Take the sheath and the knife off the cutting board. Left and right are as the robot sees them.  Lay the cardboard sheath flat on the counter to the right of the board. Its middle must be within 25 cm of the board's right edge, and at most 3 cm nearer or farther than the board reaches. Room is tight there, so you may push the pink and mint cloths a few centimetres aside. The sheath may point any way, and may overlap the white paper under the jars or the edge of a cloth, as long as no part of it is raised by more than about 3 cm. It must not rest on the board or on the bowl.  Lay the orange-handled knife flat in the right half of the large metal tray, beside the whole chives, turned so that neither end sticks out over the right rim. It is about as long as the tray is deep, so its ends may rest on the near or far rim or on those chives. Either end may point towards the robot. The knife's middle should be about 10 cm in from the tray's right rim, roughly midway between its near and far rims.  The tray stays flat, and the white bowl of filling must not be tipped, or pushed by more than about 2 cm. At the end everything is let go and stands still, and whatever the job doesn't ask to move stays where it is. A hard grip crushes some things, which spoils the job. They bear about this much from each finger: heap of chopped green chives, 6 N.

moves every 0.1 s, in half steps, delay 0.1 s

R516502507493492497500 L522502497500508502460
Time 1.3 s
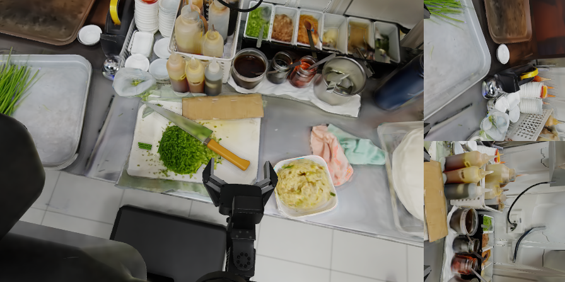C572 R515640287507522597600502493107e498602152 L377644313536557574589501455107e355611190

R533502511485486495500 L544506496501518504460
R563496525475474489500e631512518 L584510491501532506460e435474529
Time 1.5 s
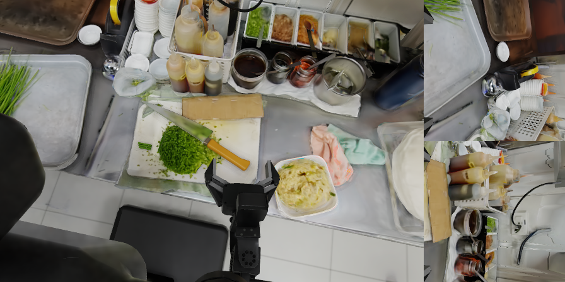C572 R517641288503527596600502496107e502603153 L380644313538557572588503452090e353610190

R581496533466466487500e671518541 L614514487500542508469e416476554
R595488540467460481500 L631518481498550511482
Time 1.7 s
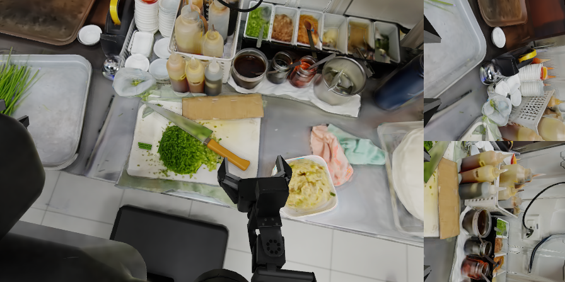C572 R523643289494539592600501506107e515604155 L389646313545558568581505442061e347608194

R602486543467460481500 L632516485500552510492
R608490543465462481500 L634512486502552510500
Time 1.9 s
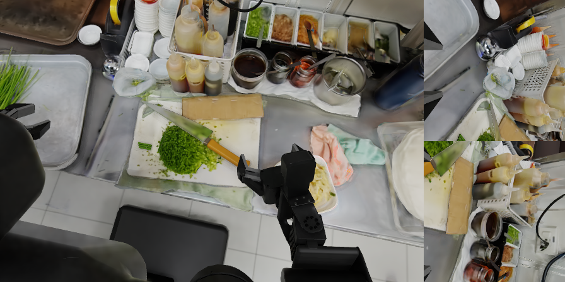C572 R531643292482552584598499522107e533605162 L402648311554561558569507428050e338608203

R606490544465462481500 L633512489504552509500
R593492539468466485500 L631510491504552509500
